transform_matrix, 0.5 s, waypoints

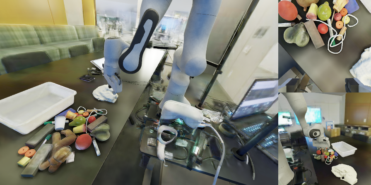R 367 122 222, 1 0 -100, 74 -67 1, 59. Camera 99 640 587, 16 -83 -54, -95 -28 14
matrix: 0.669 0.743 0.014 0.367 0.743 -0.669 0.001 0.122 0.010 0.010 -1.000 0.222; gripper: 0.059

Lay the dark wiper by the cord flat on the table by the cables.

matrix: 0.240 0.971 -0.006 0.398 0.971 -0.240 0.006 0.195 0.004 -0.008 -1.000 0.056
